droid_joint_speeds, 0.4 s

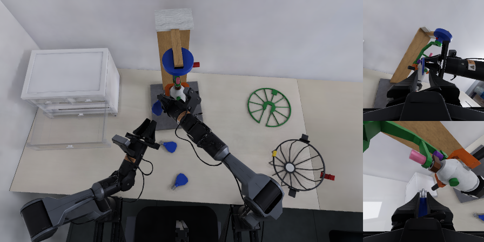R joints 40 96 -89 -20 21 91, 379 70 343, 71 58 -41, -6 -53 -85, 15. L joints -57 67 -24 -40 -56 0, 285 113 328, 93 -34 15, -37 -77 52, 24. Camera -6 -3 1088, 37 0 -93, 6 -100 2

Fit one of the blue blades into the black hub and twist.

[0.00, 0.00, 0.00, 0.00, 0.00, 0.00, 1.00, 0.00, 0.01, 0.00, 0.00, 0.00, -0.01, 0.76]
